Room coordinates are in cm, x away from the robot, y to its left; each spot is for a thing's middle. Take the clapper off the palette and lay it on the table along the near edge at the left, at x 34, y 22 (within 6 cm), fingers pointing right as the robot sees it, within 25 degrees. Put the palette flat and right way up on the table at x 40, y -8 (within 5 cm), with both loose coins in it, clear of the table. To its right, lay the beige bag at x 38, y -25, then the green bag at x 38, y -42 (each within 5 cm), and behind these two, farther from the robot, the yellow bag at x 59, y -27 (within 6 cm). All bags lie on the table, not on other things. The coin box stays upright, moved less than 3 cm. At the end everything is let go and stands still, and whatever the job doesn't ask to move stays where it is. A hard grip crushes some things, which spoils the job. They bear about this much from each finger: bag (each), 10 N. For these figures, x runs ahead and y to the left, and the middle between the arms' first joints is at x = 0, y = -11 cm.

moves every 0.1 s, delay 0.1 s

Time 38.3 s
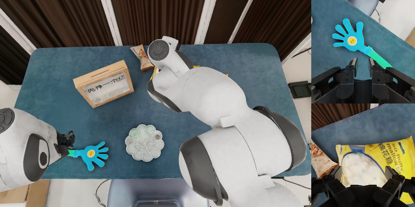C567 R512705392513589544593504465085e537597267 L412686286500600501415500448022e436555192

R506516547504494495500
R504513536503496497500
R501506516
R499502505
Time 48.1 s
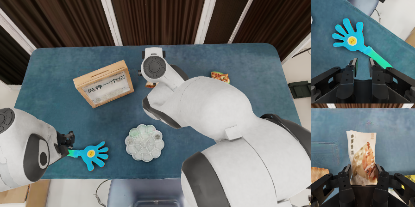C567 R496698371499588547600502499045e536583256 L412686286500600501415500448022e436555192

R528494438499521498500
R526497438500522498500
R526499438500521498500
R526498439501521497500
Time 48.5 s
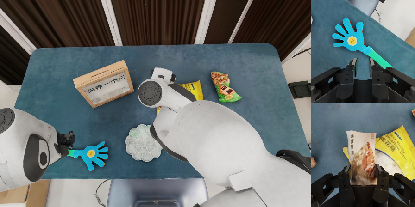C567 R507697345515589543595499468045e533570239 L412686286500600501415500448022e436555192

R527497439502521497500
R526497439503520497500
R525499439504519498500
R526501440504518497500
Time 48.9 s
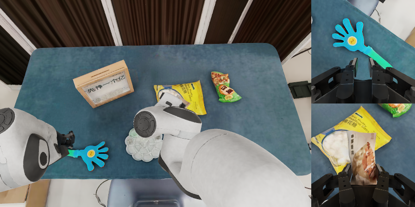C567 R518697319531587538581497441045e539562226 L412686286500600501415500448022e436555192

R522512447504516497500
R518521454504514498500
R512537468504512498500
R510546477504512498500
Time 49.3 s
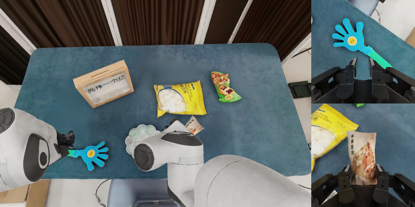C567 R527703298543583534565498424045e543560221 L412686286500600501415500448022e436555192

R503545491503509498500
R499537498502506499500
R498521503501503500500
R501513501
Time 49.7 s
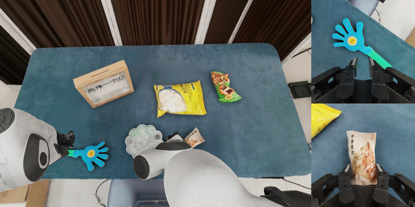C567 R528719293549581532556499417045e528566228 L412686286500600501415500448022e436555192

R501505500500500501521
R500501501501500501521
R500500501500500500517
R500500500500500500508
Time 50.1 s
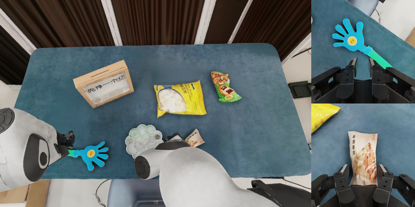C567 R528722293549581532556499417062e526568230 L412686286500600501415500448022e436555192

hold
hold
R500488500
R500475500
R501459500499500500519
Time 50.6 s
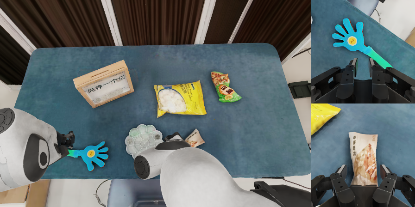C567 R528719293549581533556500417066e528567228 L412686286500600501415500448022e436555192

R502454499498499500519
R511465511495495501516
R519476523492492501507
R531492539487487502500
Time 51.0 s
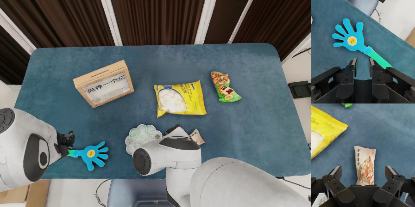C567 R530703296547583531560496420085e544559221 L412686286500600501415500448022e436555192

R533498548485483504500
R532504548485482505500
R520505530491488503500
R514505525491489503500
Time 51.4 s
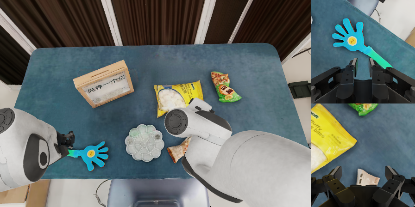C567 R544702314536590524577486437085e546561226 L412686286500600501415500448022e436555192

R510503518493490502500
R521503530491488504500
R517504525493488503500
R517505528491487504500
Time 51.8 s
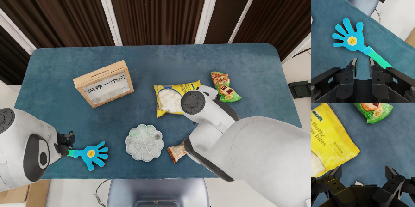C567 R551703323530593519586482453085e546563233 L412686286500600501415500448022e436555192

R515504524493488503500
R520504530492487505500
R514503523494489504500
R520504531492486505500
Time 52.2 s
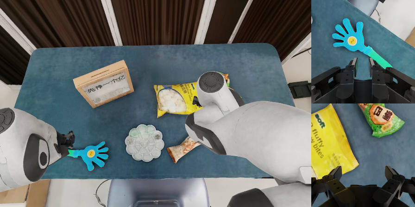C567 R558705334522597514594483471085e548567241 L412686286500600501415500448022e436555192

R514503522494488504500
R522504534492486507500
R528505542491479507500
R534506553491480509500
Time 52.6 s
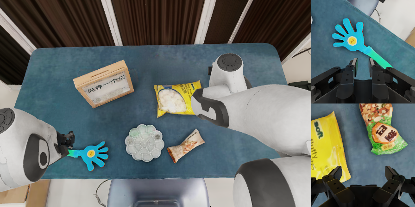C567 R566706346513599508599488495085e554573249 L412686286500600501415500448022e436555192

R535507552493482509500
R521505538495486507500
R515502529496491505500
R507501513498496502500
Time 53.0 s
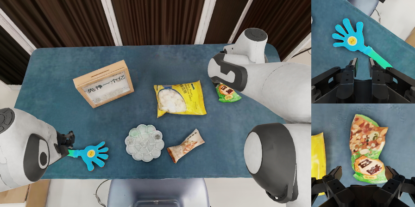C567 R579708364501600500598499519085e564585262 L412686286500600501415500448022e436555192

R501500505
hold
hold
hold
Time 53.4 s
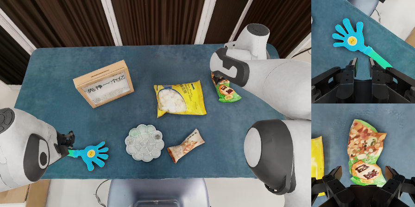C567 R580709366500600499598501521085e566588264 L412686286500600501415500448022e436555192

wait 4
R502513499
R503527498
R502536499
R501534501
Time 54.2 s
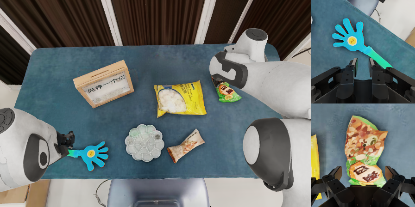C567 R581715365500600499598500520085e566590266 L412686286500600501415500448022e436555192

R500520503
R500513503
R500505502500499500486
R500502501500499500486
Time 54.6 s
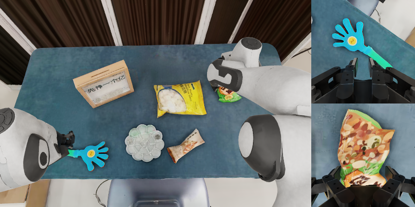C567 R581724365500600499598500521083e567595269 L412686286500600501415500448022e436555192

R500500501500500500490
hold
hold
hold
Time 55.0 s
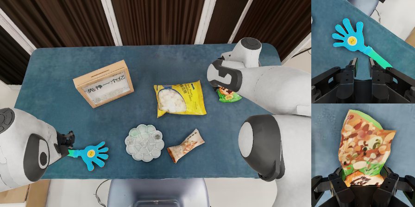C567 R581724366500600499598500521071e567595269 L412686286500600501415500448022e436555192

R499489500
R499478501
R500469500
R501470498
R500485498
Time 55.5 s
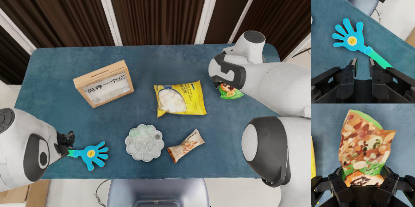C567 R581715366500600499598500521071e567591267 L412686286500600501415500448022e436555192

R500497499
R500502500
hold
R500498501
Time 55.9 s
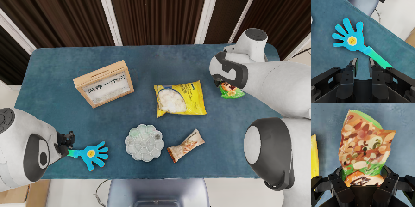C567 R581713366500600498598500521071e567590266 L412686286500600501415500448022e436555192

hold
hold
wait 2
R498500487
R496500474
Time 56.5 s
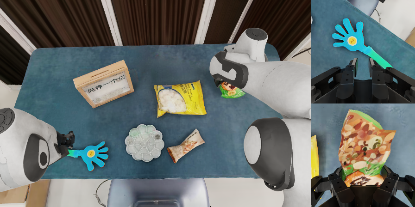C567 R581713365500600499598500521071e566588264 L412686286500600501415500448022e436555192

R493499454501502500500
R491499444501504500500
R490500437501504500500
R489500437501504500500
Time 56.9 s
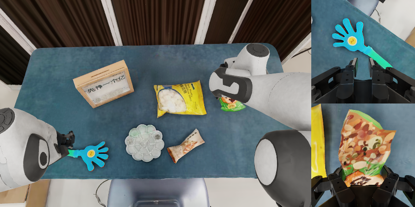C567 R578713346500600498598500517071e565578255 L412686286500600501415500448022e436555192

R490500437501505500500
R490499437501505500500
R490500438501505500500
R490500438500505500500
